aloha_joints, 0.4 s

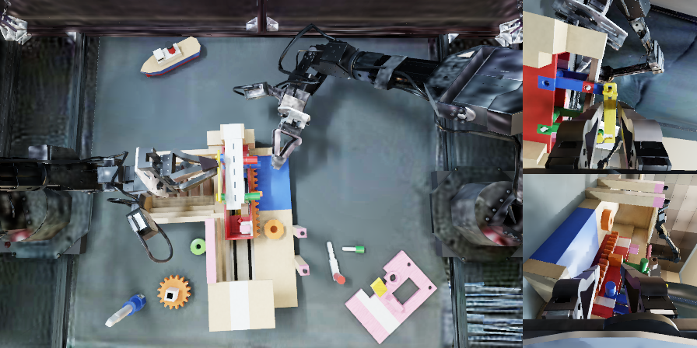R joints -40 42 1 69 92 -52, 106 -33 84, -90 38 -24, -26 -1 97, 26. L joints 19 8 68 16 -78 74, 75 86 164, 6 -100 1, 22 2 98, 15. Camera 0 1 699, 12 0 -99, 1 -100 0
[0.334, 0.147, 1.183, 0.274, -1.354, 1.289, 0.24, -0.701, 0.735, 0.009, 1.204, 1.612, -0.912, 0.42]

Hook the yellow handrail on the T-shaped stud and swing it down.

[0.332, 0.161, 1.196, 0.278, -1.370, 1.375, 0.00, -0.701, 0.735, 0.009, 1.204, 1.612, -0.912, 0.43]
